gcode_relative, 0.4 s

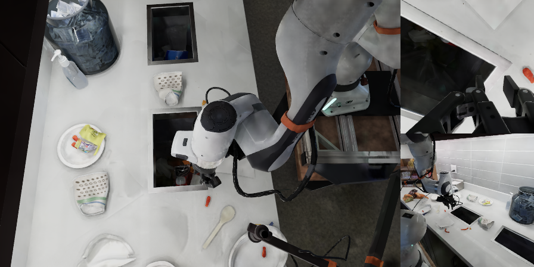R 431 308 56, 11 12 -99, -55 83 4, 30. Camera 431 499 904, 0 -36 -93, -100 0 0

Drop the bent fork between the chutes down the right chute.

G91 G1 X-22.8 Y55.1 Z0.2 A1.8 B-3.6 C7.1 S30.1
